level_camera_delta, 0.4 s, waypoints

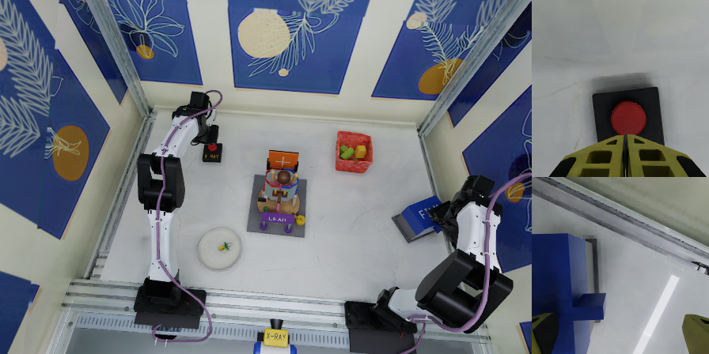R 563 820 317, 35 93 8, 35 -5 -94, 79. L -192 859 685, 6 91 42, 99 0 -12, 0. Camera 946, 2 85 52, 100 -2 0

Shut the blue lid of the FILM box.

R499508499505496501501 L500500500500500500500
